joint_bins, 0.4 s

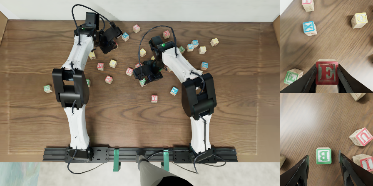R joints 21 128 101 -64 -30 -96, 365 -12 66, -20 46 -87, 89 46 4, 47. L joints -4 134 115 -47 24 47, 545 145 94, 35 -43 -83, -82 -57 -5, 29. Camera 29 18 909, 30 -1 -95, 1 -100 1

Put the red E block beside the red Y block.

116 118 121 132 142 174 126 108 95 85 136 109 84 46
